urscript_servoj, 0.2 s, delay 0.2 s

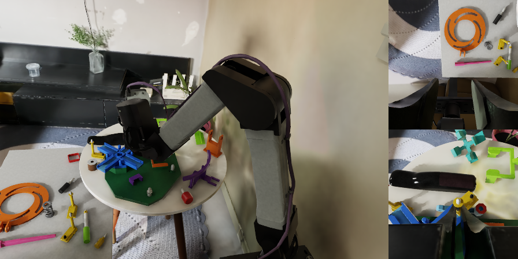R joints 45 111 54 34 40 13, 407 -42 87, 95 6 -30, 7 -100 4, 6. L joints -3 78 85 -72 -1 -2, 269 300 237, 42 0 -91, -1 -100 0, 47. Camera -269 -20 560, 80 -24 -55, -21 -97 11
servoj([0.7922, 1.9295, 0.9345, 0.5917, 0.6898, 0.2218]) # right
rq_move(238) # right
servoj([-0.0437, 1.3569, 1.4792, -1.2648, -0.0184, -0.0286]) # left
rq_move(118) # left

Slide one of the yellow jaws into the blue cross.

servoj([0.7918, 1.9460, 0.9285, 0.6104, 0.6956, 0.2262]) # right
rq_move(255) # right
rq_move(115) # left
